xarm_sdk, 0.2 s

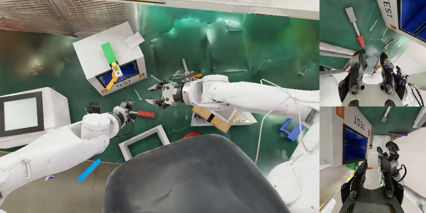R 398 -49 200, 39 75 -54, -92 37 -17, 29. L 386 34 144, 33 -45 -83, 71 -46 53, 40. Camera 179 -8 1038, 19 -7 -98, -34 -94 0
right.set_servo_cartesian([397.9, -49.3, 200.2, -162.9, 55.8, -97.4])
right.set_gripper_position(206)
left.set_servo_cartesian([385.7, 33.5, 143.5, 147.2, 9.6, 51.2])
left.set_gripper_position(280)

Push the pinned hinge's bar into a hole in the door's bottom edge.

right.set_servo_cartesian([380.8, -37.4, 189.2, -164.8, 52.3, -96.2])
right.set_gripper_position(213)
left.set_servo_cartesian([386.1, 47.3, 155.2, 142.6, 9.3, 49.9])
left.set_gripper_position(243)
